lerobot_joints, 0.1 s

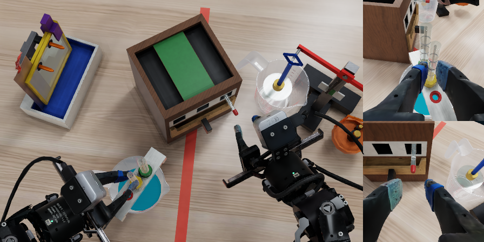R joints 1 26 -19 88 21 18 -19, 345 -89 130, 71 50 -50, 58 -82 1, 25. L joints 24 -40 16 103 -17 -23 -4, 230 77 144, 62 -69 -37, -74 -67 0, 9. Camera 132 -12 818, 28 4 -96, 13 -99 0
{"right_j1.pos": 1.4, "right_j2.pos": 25.8, "right_j3.pos": -18.7, "right_j4.pos": 88.1, "right_j5.pos": 20.6, "right_j6.pos": 18.0, "right_j7.pos": -18.9, "right_grip.pos": 27, "left_j1.pos": 24.4, "left_j2.pos": -39.8, "left_j3.pos": 15.7, "left_j4.pos": 103.1, "left_j5.pos": -16.5, "left_j6.pos": -22.8, "left_j7.pos": -3.7, "left_grip.pos": 10}

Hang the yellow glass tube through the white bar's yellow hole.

{"right_j1.pos": 1.4, "right_j2.pos": 25.8, "right_j3.pos": -18.7, "right_j4.pos": 88.1, "right_j5.pos": 20.6, "right_j6.pos": 18.0, "right_j7.pos": -18.9, "right_grip.pos": 27, "left_j1.pos": 24.4, "left_j2.pos": -39.8, "left_j3.pos": 15.7, "left_j4.pos": 103.1, "left_j5.pos": -16.5, "left_j6.pos": -22.8, "left_j7.pos": -3.7, "left_grip.pos": 23}
